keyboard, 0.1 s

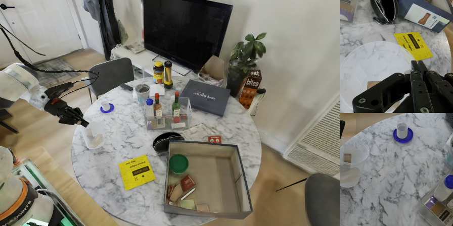R -369 557 490, 82 51 -26, -4 -39 -92, 5. Camera 736, 1 70 71, 100 -1 0

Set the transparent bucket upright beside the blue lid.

> d3 s1 k3 q4 x5
